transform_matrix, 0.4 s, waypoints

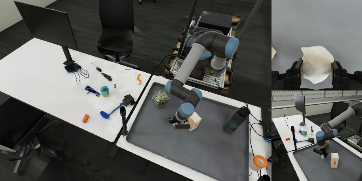R 652 -43 77, -23 -12 -97, 44 -90 0, 35. Camera 1311 -62 1138, -59 -26 -77, -41 91 0
matrix: 0.868 0.440 -0.229 0.652 0.424 -0.898 -0.116 -0.043 -0.257 0.003 -0.966 0.077; gripper: 0.035

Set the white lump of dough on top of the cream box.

matrix: 0.868 0.440 -0.229 0.626 0.425 -0.898 -0.116 0.006 -0.256 0.003 -0.967 0.180; gripper: 0.000
